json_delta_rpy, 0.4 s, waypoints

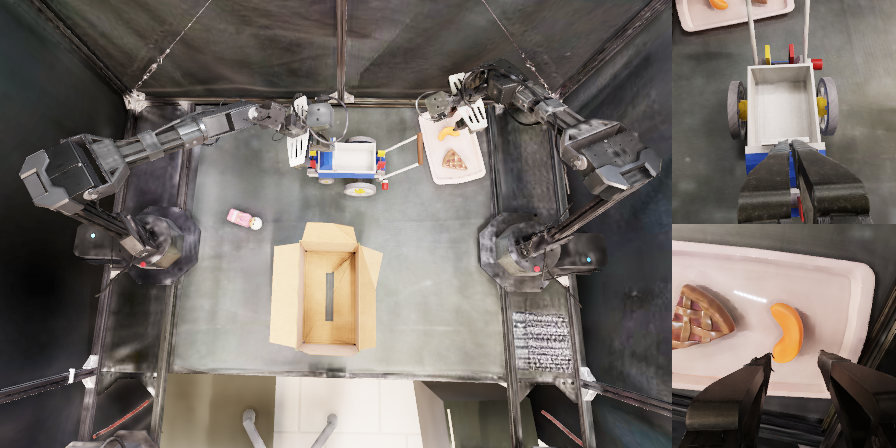R 338 -300 69, -4 7 -100, 95 31 -1, 31. L 214 22 174, -1 -70 -72, -100 1 0, 0. Camera -144 -1 987, 21 1 -98, 2 -100 -1

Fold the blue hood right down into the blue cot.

{"right": {"position": {"x": 1.6, "y": -0.1, "z": 17.6}, "rotation": {"roll": 0.0, "pitch": 0.6, "yaw": -0.6}, "grip": 0.51}, "left": {"position": {"x": -0.9, "y": 1.0, "z": 1.5}, "rotation": {"roll": -0.3, "pitch": 0.1, "yaw": 0.3}}}
